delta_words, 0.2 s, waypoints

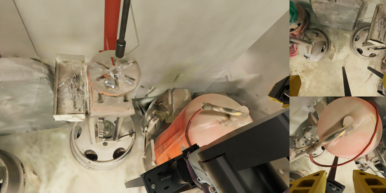R 404 323 193, 17 93 33, 83 5 -55, 30. L -362 251 85, -21 88 42, 89 1 45, 94. Camera 567, 19 87 46, 98 -21 0

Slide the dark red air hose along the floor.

R right 8 up 5 near 10 tipnear 1 cw 4 tipright 1 open 1 L right 0
